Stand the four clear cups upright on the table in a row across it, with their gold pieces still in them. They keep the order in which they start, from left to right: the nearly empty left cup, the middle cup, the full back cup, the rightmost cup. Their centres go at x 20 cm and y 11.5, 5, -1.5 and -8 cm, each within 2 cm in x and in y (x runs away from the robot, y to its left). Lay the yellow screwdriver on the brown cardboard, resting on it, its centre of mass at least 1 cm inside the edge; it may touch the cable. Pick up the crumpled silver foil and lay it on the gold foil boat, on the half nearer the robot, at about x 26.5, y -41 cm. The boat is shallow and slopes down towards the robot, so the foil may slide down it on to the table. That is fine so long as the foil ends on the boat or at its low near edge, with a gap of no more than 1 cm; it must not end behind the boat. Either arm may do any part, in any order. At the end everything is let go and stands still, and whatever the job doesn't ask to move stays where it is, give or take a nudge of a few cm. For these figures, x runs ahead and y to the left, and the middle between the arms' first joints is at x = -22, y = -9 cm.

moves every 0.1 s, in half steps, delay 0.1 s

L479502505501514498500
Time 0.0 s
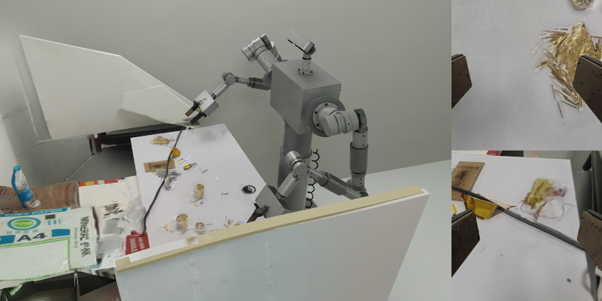C534 R446774743426562473465499594078e584751794 L521778537448584483464496593078e630767570

L458504511501528496500
L426506516499548491500
L405508524500562489500
L393502521498566489500
L393504521495568490500
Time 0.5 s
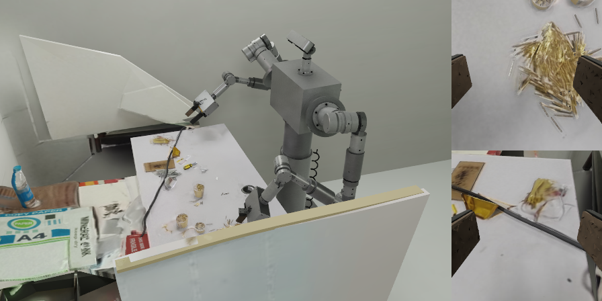C534 R446774743426562473465499594078e584751795 L504782543452588505504497600078e613768553

L392504523495568490500
L392504523493568489500
L395502522492566493500
L397504521492564493500
L422502517493548495500
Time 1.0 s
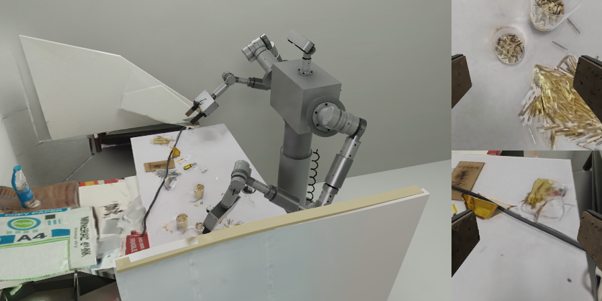C534 R446774743426562473465499594078e584751795 L477785550471592525563499578078e581759534

L443496512494532498500
L473498503496516499500
L492496499
hold
hold
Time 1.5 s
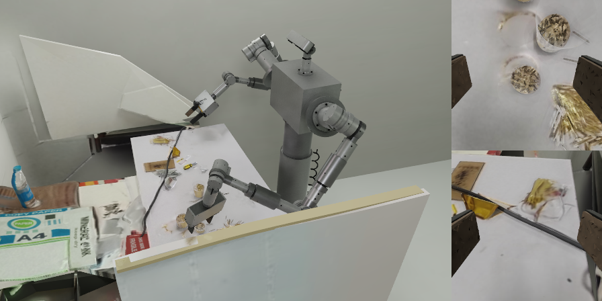C534 R446774743426562473465499594078e584751795 L467785552478594528578500563078e567752532

hold
L506512496
L513524494
L510542495
L505554498
L503548499
L502534501
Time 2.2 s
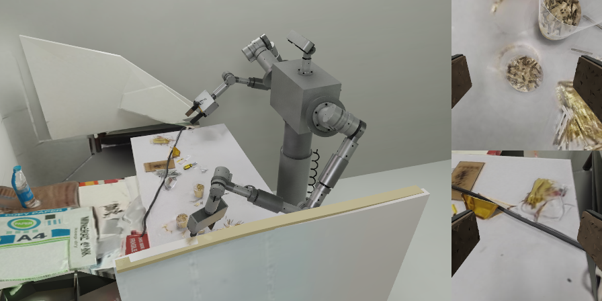C534 R446774743426562473465499594078e584751795 L469794551478594527577500563078e571754532

L500516500
L500506500
hold
hold
L500500500500500500474
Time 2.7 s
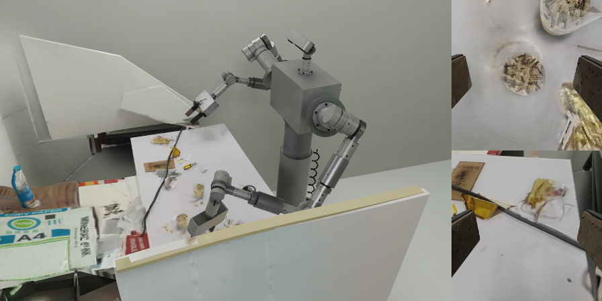C534 R446774743426562473465499594078e584751795 L469797551478594527577500563078e572755533

L500500500500500500474
L500500500500500500490
L500500500500500500494
L500500500500500500495
L500500500500500500495
L500500500500500500505
L500480500
L500458500
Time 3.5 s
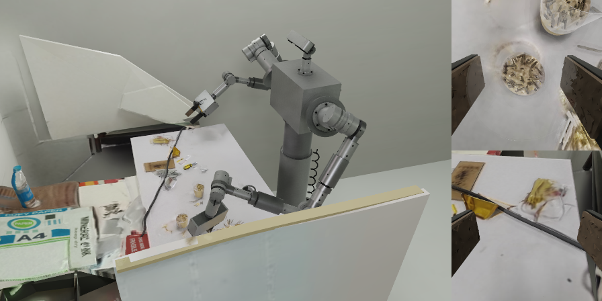C534 R446774743426562473465499594078e584751795 L469797551478594527578500563058e572755533

L502428507
L506406513
L521422548
L538448579
L549478596
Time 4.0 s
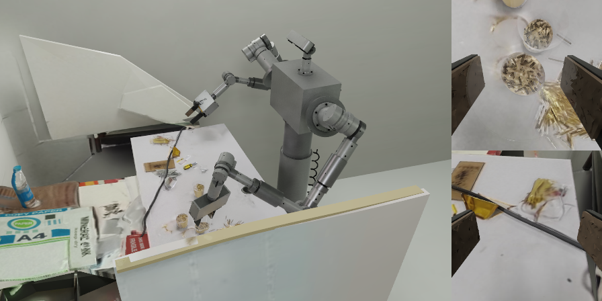C534 R446774743426562473465499594078e584751795 L473779558478594527577500564058e568754533

L552496599
L553506602
L553508602
L543540583
L534574565
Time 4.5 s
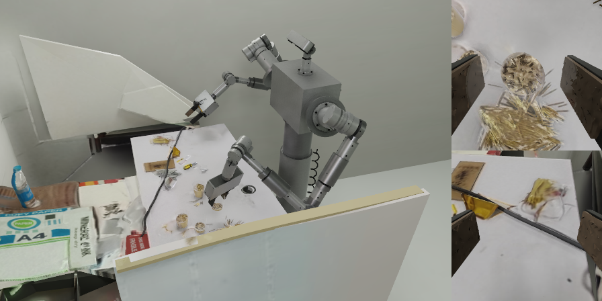C534 R446774743426562473465499594078e584751795 L486779583478594527578500563058e574761543

L522582533
L509576512
L502554501
L503534499
L501516498
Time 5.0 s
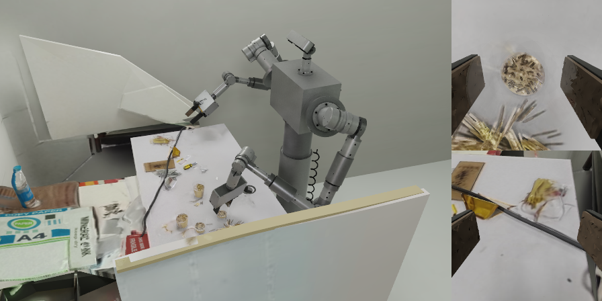C534 R446774743426562473465499594078e584751795 L489796589478594527577500563058e584765547

L500504500
hold
hold
L500500500500500500520
L500500500500500500520
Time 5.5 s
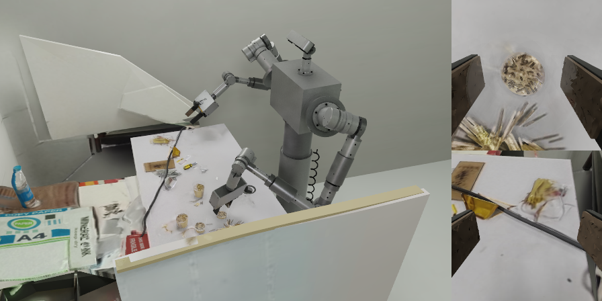C534 R446774743426562473465499594078e584751795 L489797589478594527577500563064e584765548

L501480498500500500508
L501462498
L486436491
L474418482
L437450456
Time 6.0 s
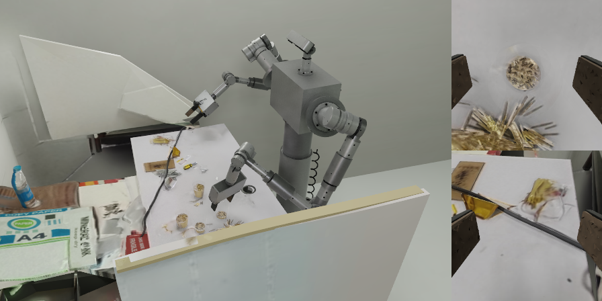C534 R446774743426562473465499594078e584751795 L488788589479594528578499563078e579764547

L409488434
L408502429
L416500438
L439500457
L459498471
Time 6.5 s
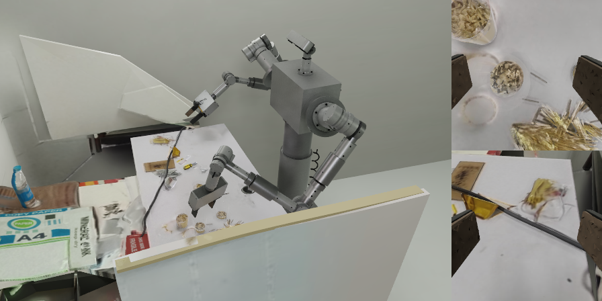C534 R446774743426562473465499594078e584751795 L468785573479594527578499563078e565756541

L481500487
L495500496
hold
hold
L503512497
L509526493
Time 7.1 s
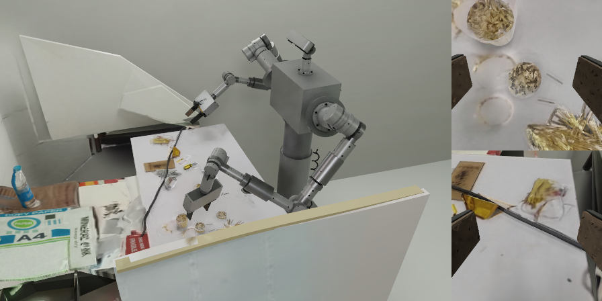C534 R446774743426562473465499594078e584751795 L464785571478594527578500563078e562755540

L508544494
L503554497
L503546499
L503536499
L500518500
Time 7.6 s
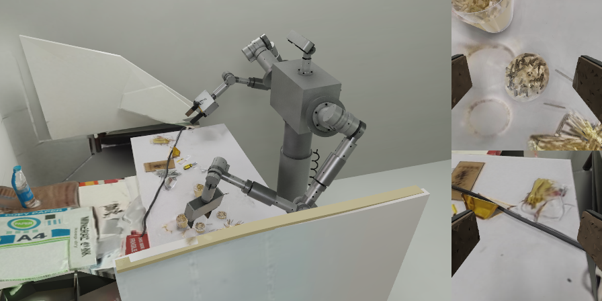C534 R446774743426562473465499594078e584751795 L465795569478594527577500563078e566757541

L500504500
hold
hold
L500502500500500500474
L500500500500500500474
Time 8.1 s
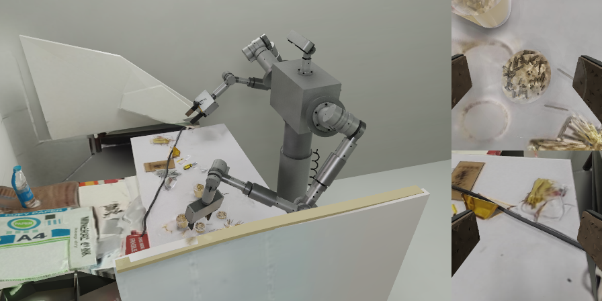C534 R446774743426562473465499594078e584751795 L465797569478594527577499563070e567757541

L500500500500500500491
L500500500500500500495
L500500500500500500495
L500500500500500500495
L500480500498500499505
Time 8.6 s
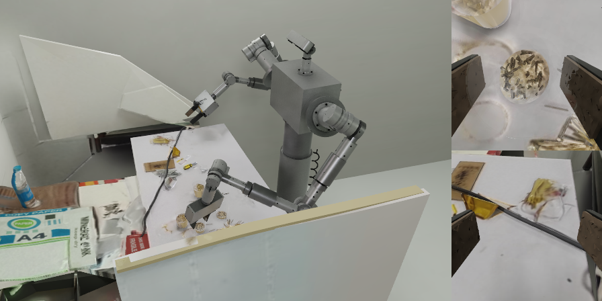C534 R446774743426562473465499594078e584751795 L465797569478594527577500563057e567757541

L500458500
L500428500
L500408500
L508410524
L519420547
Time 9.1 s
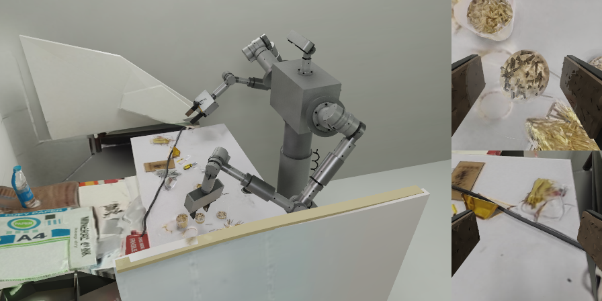C534 R446774743426562473465499594078e584751795 L466782570479594526577500563057e562755541

L535456576
L546488599
L553502608
L553500608
L548520598
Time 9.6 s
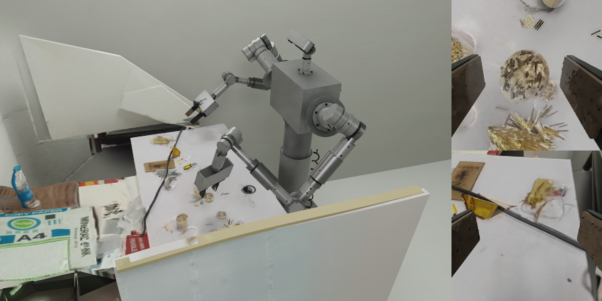C534 R446774743426562473465499594078e584751795 L476773592478594526577500563057e561758548

L542538585
L526560547
L508574513
L503578499
L503574499
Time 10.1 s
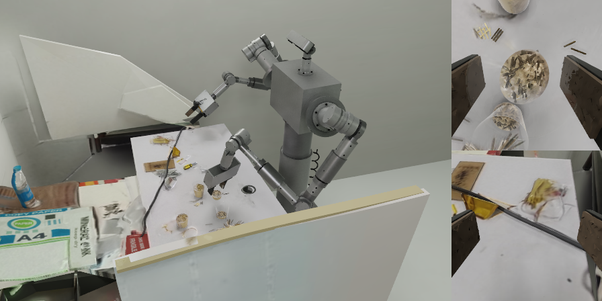C534 R446774743426562473465499594078e584751795 L483787607478594527578500563057e570764556

L503556499
L503538499
L500516500
L500504500
hold
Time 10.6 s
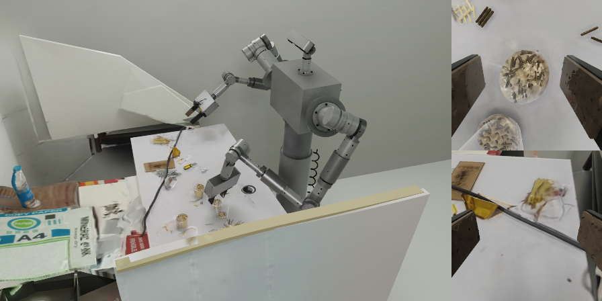C534 R446774743426562473465499594078e584751795 L484797606479594527577500563057e576766556

hold
L500500500500500500521
L500500500500500500521
L500482500500500500508
L500462500
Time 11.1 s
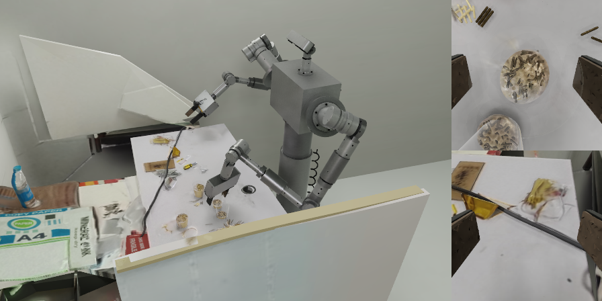C534 R446774743426562473465499594078e584751795 L484797606479594527578500563078e575765556

L490436509
L481420517
L449448548
L423486575
L421500578
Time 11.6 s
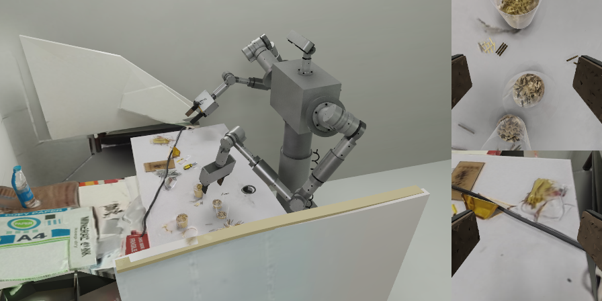C534 R446774743426562473465499594078e584751795 L476784612479594526577500563078e563761559

L429502570
L450500552
L466498535
L484500516
L496500505
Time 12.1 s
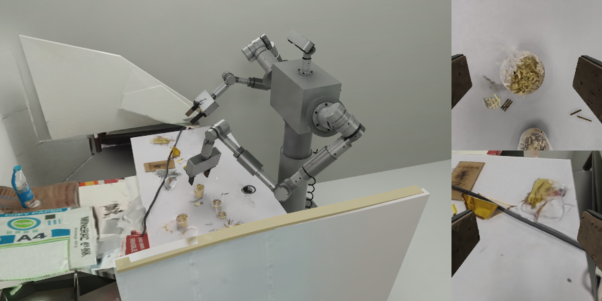C534 R446774743426562473465499594078e584751795 L463785626479594526578500563078e550756568

hold
hold
L500514500
L500528500
L502544501
L502554501
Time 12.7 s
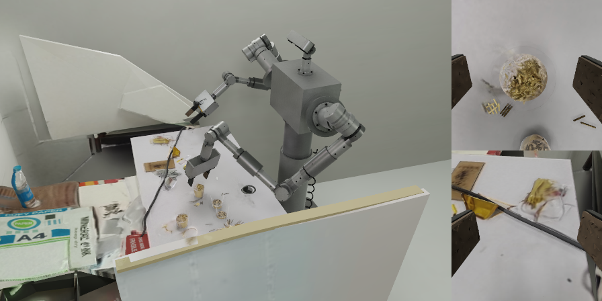C534 R446774743426562473465499594078e584751795 L462788626478594527578500563078e551756568

L503548499
L503536499
L500518500
L500504500
hold
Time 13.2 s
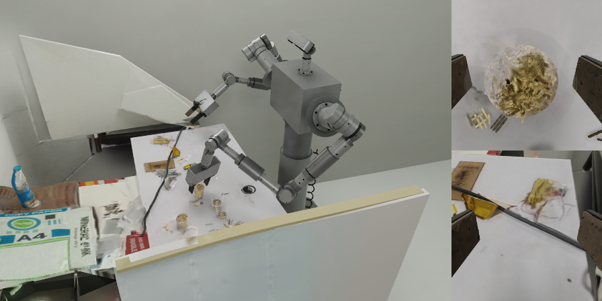C534 R446774743426562473465499594078e584751795 L463797626479594527577500563078e555759568

hold
L500500500500500500474
L500502500500500500474
L500502500500500500491
L501500498500500500494
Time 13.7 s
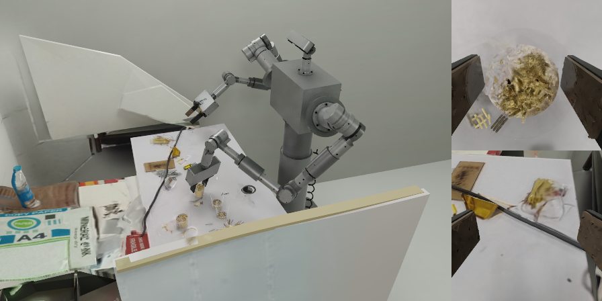C534 R446774743426562473465499594078e584751795 L462797626479594527577500563058e555759568

L500500500500500500494
L500500500500500500494
L503482503500500500505
L507464509
L527462539
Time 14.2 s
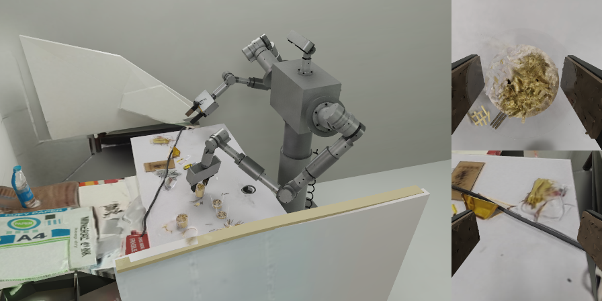C534 R446774743426562473465499594078e584751795 L463795627479594526578500563058e555759569

L542468566
L541502563
L531534545
L516540521
L504530506e507504486
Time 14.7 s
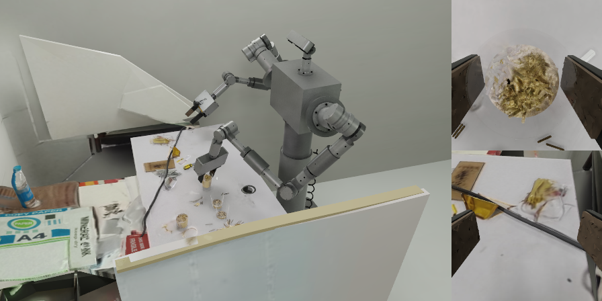C534 R446774743426562473465499594078e584751795 L471795639479594526578500563058e557760575

L500514500e499498485
L501504498
hold
hold
L500500500500500500520
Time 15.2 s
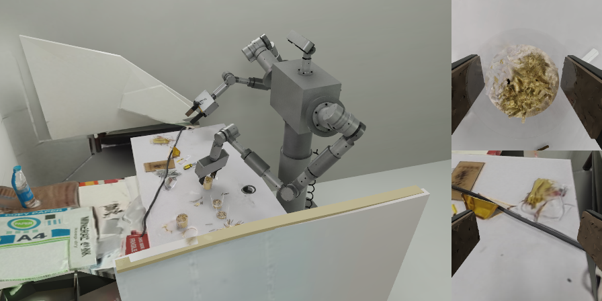C534 R446774743426562473465499594078e584751795 L472797640479594527578500563058e558761574

L499500497500500500520
L500478500500500500508
L500456500
L488432479
L480420455
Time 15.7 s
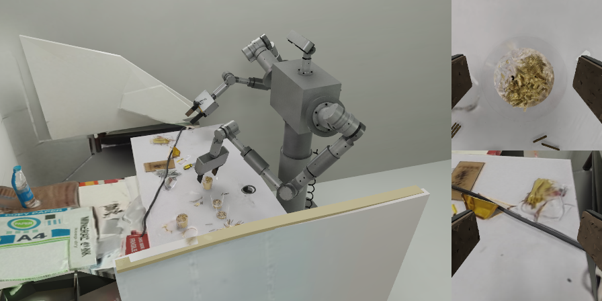C534 R446774743426562473465499594078e584751795 L472791639479594527578500563078e556759572

L462452415e471478450
L451490387
L446504371
L447504373
L448502371
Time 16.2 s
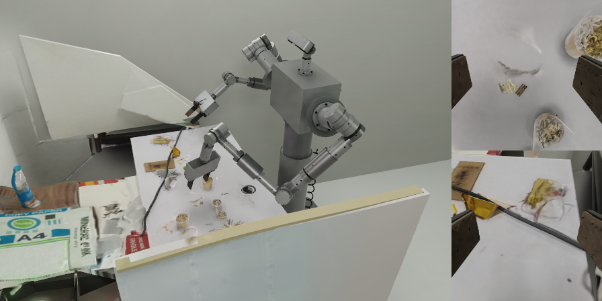C534 R446774743426562473465499594078e584751795 L461784614479594527578500563078e550754560

L448502371
L451502381
L454502390
L467500420
L476498447
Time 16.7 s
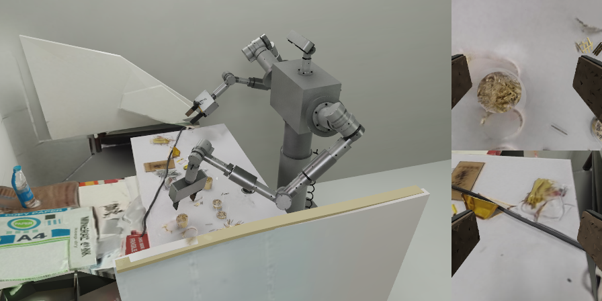C534 R446774743426562473465499594078e584751795 L449785583479594527578500563078e548748547

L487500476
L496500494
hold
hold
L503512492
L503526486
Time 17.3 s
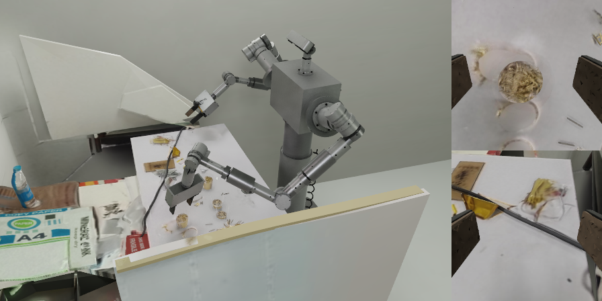C534 R446774743426562473465499594078e584751795 L446785579478594527578500563078e547746545

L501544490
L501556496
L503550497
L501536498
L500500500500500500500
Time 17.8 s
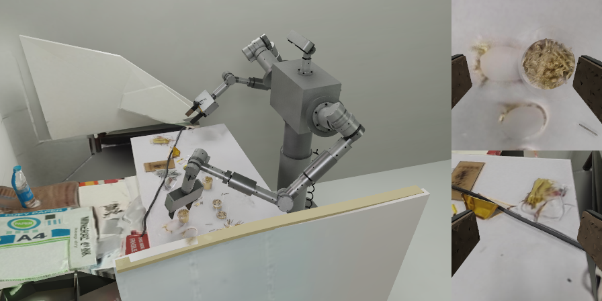C534 R446774743426562473465499594078e584751795 L445791578476593528577501564078e549748544

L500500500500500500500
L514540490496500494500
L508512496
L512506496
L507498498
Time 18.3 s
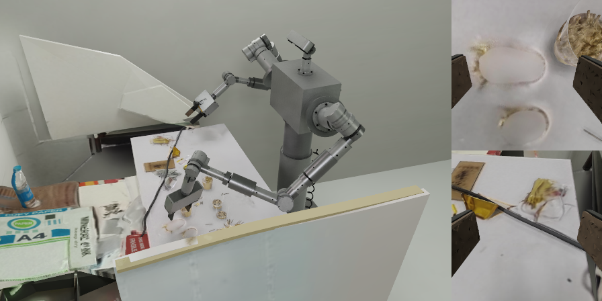C534 R446774743426562473465499594078e584751795 L445792577476593528577500564078e549748545

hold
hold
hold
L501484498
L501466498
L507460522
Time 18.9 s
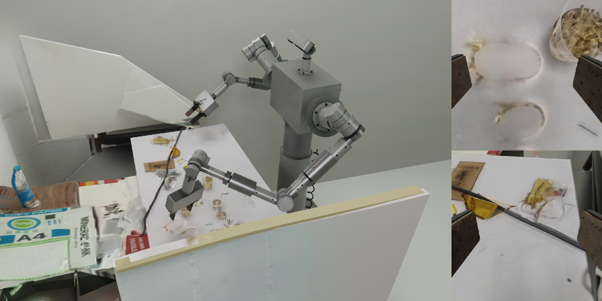C534 R446774743426562473465499594078e584751795 L446791577478594527577500563078e549748545

L515460541
L519480560499502497500
L520498571
L516502557
L511500540
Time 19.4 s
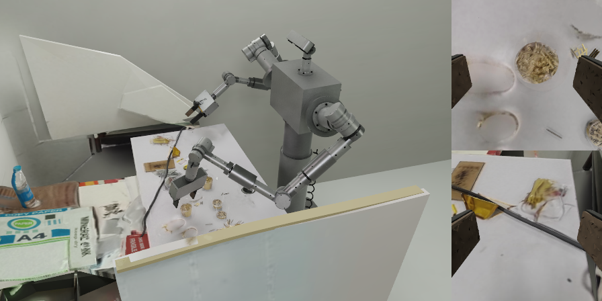C534 R446774743426562473465499594078e584751795 L450784590479594527578499563078e547748548

L506502519
L502502505
hold
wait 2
L500514500
L499528502
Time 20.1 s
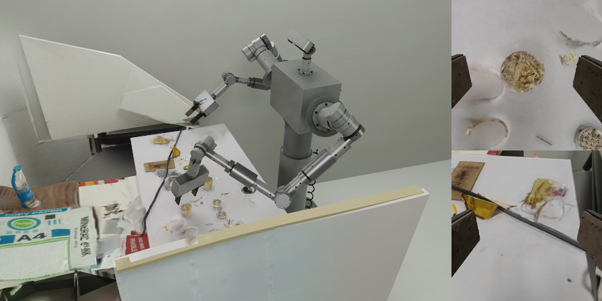C534 R446774743426562473465499594078e584751795 L451785593479594527578499563078e548750550

L499544502
L499554502
L501546503
L501534503
L500516500
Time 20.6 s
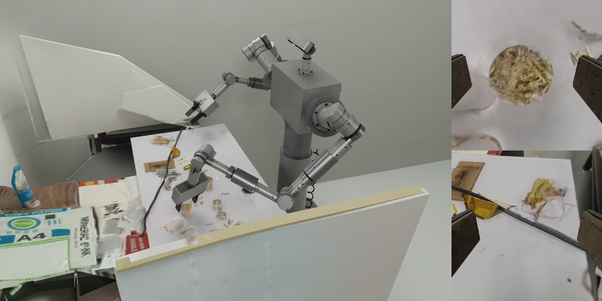C534 R446774743426562473465499594078e584751795 L451795594479594527577499563078e551752551

L500506500
hold
hold
L500500500498500499474
L500500500498500499474
